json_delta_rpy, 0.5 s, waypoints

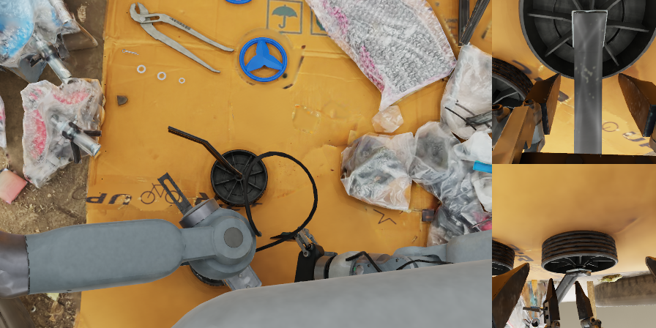R 198 -9 52, 22 72 -66, -95 30 1, 101. L 263 94 56, 19 11 -98, -50 87 0, 50. Camera 98 38 1170, 25 -3 -97, -12 -99 0

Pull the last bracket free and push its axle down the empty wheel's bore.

{"right": {"position": {"x": -0.1, "y": -0.1, "z": -0.1}, "rotation": {"roll": -0.1, "pitch": 0.0, "yaw": -0.1}}, "left": {"position": {"x": -6.0, "y": -4.0, "z": 36.0}, "rotation": {"roll": -0.3, "pitch": 0.7, "yaw": 0.0}, "grip": 0.50}}
